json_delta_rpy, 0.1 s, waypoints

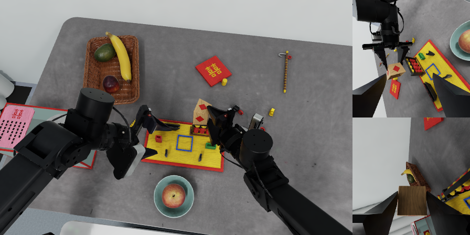R 409 -62 169, 76 58 -30, -33 -6 -94, 45. L 296 61 242, 20 -77 -61, -57 41 -71, 73. Camera 144 5 765, 38 4 -92, 11 -99 0

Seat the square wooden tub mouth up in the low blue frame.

{"right": {"position": {"x": -15.2, "y": 12.7, "z": 12.5}, "rotation": {"roll": 7.6, "pitch": 0.7, "yaw": 1.4}, "grip": 0.39}, "left": {"position": {"x": -0.1, "y": 0.2, "z": -0.6}, "rotation": {"roll": 0.3, "pitch": 0.4, "yaw": 0.2}, "grip": 0.84}}
